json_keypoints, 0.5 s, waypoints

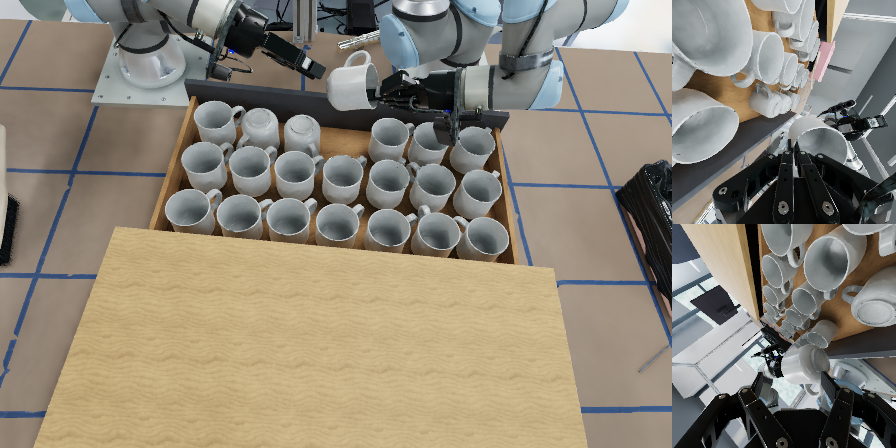R 280 32 264, 23 89 -40, -73 -11 -67, 87. L 257 130 199, -24 -90 -36, 28 -42 86, 6. Camera 878 14 795, -49 7 -87, 2 100 7
{"right": {"points": [252.6, -74.3, 311.7, 319.2, 38.4, 300.1, 240.7, 26.4, 228.1]}, "left": {"points": [286.1, 237.9, 242.0, 260.8, 124.3, 210.0, 253.7, 135.1, 187.7]}}

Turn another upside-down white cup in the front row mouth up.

{"right": {"points": [251.3, -85.5, 344.7, 324.8, 2.3, 280.1, 222.2, -1.3, 248.0]}, "left": {"points": [265.4, 205.8, 281.9, 249.3, 120.6, 198.3, 241.1, 135.2, 187.4]}}
